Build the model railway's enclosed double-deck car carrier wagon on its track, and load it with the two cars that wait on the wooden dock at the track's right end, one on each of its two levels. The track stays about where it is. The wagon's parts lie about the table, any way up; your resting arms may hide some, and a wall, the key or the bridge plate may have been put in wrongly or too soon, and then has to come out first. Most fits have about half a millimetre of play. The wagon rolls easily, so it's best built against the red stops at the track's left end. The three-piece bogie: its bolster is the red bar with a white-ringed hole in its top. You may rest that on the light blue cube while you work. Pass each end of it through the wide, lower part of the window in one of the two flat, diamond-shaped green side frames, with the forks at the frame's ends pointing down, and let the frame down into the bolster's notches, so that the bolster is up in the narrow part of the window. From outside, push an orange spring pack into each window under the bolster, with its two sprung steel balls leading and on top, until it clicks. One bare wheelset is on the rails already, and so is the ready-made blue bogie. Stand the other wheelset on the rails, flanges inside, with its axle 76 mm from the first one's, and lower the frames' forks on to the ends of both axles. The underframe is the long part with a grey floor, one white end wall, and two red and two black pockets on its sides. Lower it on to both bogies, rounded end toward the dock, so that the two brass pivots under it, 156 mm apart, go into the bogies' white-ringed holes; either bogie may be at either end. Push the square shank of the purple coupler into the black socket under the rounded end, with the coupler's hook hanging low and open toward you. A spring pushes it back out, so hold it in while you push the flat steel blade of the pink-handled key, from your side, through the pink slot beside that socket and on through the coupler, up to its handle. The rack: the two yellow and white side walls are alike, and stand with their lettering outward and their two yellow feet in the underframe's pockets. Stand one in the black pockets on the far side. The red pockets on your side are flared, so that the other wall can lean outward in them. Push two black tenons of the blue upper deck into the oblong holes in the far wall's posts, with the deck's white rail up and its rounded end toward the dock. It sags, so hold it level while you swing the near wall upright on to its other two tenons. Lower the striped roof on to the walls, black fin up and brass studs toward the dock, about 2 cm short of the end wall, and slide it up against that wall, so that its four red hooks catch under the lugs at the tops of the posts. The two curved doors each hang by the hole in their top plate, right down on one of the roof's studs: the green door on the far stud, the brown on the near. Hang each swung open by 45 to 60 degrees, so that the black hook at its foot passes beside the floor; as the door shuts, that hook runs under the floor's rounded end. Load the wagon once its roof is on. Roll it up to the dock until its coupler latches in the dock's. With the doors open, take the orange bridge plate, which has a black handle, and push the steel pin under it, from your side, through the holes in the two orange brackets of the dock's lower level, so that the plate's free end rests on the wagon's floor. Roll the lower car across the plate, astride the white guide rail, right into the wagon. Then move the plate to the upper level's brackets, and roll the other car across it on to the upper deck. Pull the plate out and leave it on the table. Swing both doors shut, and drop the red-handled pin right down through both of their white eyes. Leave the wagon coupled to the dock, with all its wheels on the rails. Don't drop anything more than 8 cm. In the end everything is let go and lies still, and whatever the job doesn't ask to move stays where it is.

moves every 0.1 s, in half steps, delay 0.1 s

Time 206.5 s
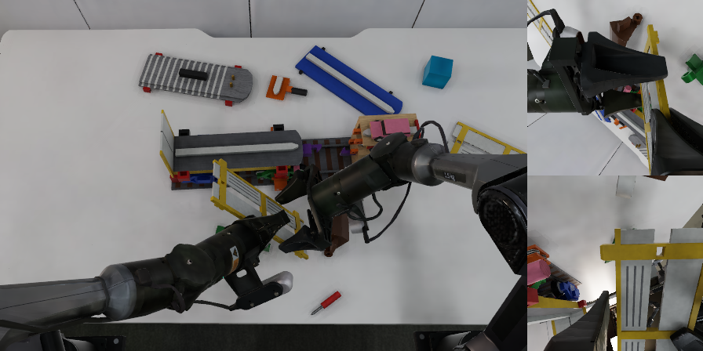C567 R508683305425562476501465406098 L501674302543576549425560473006

hold
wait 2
R507498501
R510494502
R510494502
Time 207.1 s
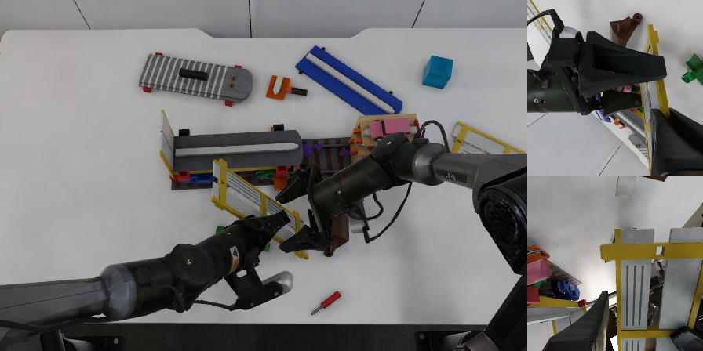C567 R508683305425561476501465406099 L501674302543576549425560473006

R506498499
hold
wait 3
R517488503
R530476509
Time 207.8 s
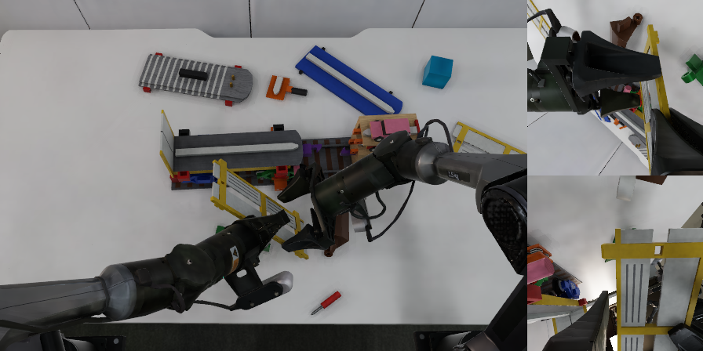C567 R509682306425561476502465406099 L501674302543576549425560473006

R541468513
R543466514
R527476508
R514488502
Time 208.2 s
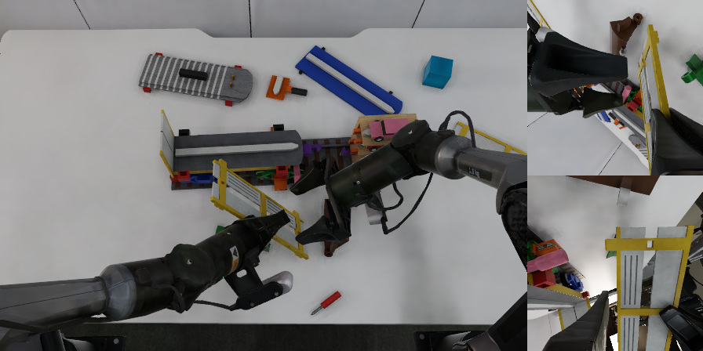C567 R515678308425561476501465406099 L501674302543576549425560473006

R504498500
hold
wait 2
R512498497511494495500 L497490508495488498495
R524496494522486490500 L494480516490476498495
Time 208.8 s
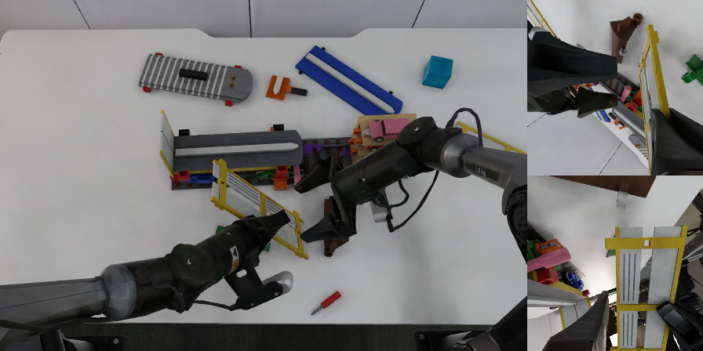C567 R517676308425561476502466406099 L502674302543576549425560472006

R540496491539478485500 L484470529483458497495
R553502492550472480500 L472468541478446499495
R564508491559466476500 L461470546467438499495
R572512494564462472500 L455474546461436500495
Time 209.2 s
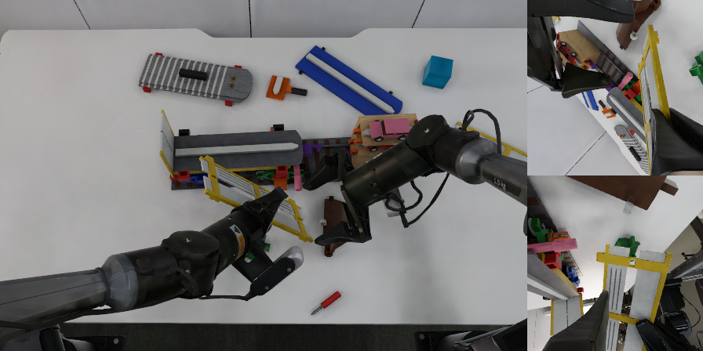C567 R522674307432571480513485402099 L500668307534579551437559450006

R575510497566458471500 L459480542451442498495
R575508502565458469500 L467486539446446496495
R573504507565456469500 L480490539440456487495
R573500512567456468500 L492490541436462480495
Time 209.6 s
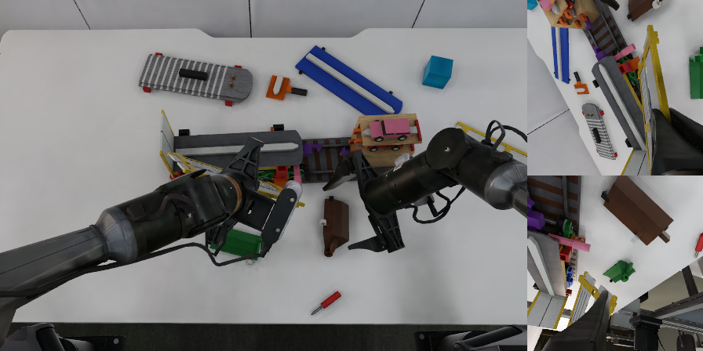C567 R534674306447585494535516408099 L494662317522589539463545418006

R570496515566456466500 L505490557438472468495
R569492518566456466500 L515488568440478459495
R566486521565456465500 L517494593449484448495
R562482523563454464500 L515498609455488443495
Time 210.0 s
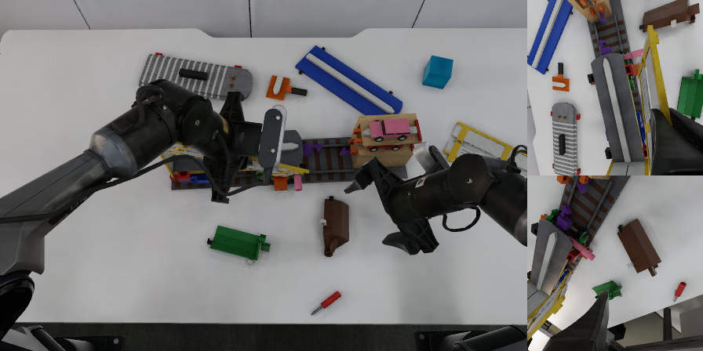C567 R546672307461591513560536429099 L494659329534593514488519403006

R559476524563452464500 L505512620468490442495
R554472524562452462500 L495520622475490443495
R550466524563452459500 L487530600484492454495
R548462525562454457500 L481536576489494465495
